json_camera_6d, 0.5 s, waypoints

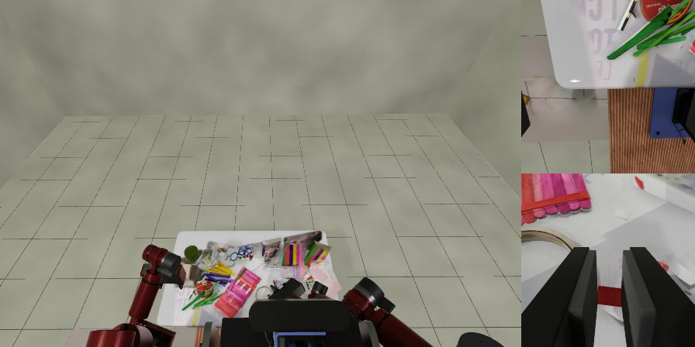R 69 551 1304, -47 4 88, 78 -45 43, 11. L -375 465 1124, 2 69 72, 100 1 -3, 78. Camera 1360, -1 -70 -71
{"right": {"position": [0.069, 0.551, 1.304], "rotation": [-0.413, -0.892, -0.184, 0.780, -0.450, 0.435], "gripper": 0.011}, "left": {"position": [-0.375, 0.465, 1.124], "rotation": [0.029, -0.720, 0.694, 0.999, 0.007, -0.034], "gripper": 0.078}}

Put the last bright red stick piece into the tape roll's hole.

{"right": {"position": [0.029, 0.582, 1.283], "rotation": [-0.440, -0.845, -0.302, 0.671, -0.534, 0.515], "gripper": 0.008}, "left": {"position": [-0.375, 0.465, 1.124], "rotation": [0.029, -0.720, 0.694, 0.999, 0.007, -0.034], "gripper": 0.078}}
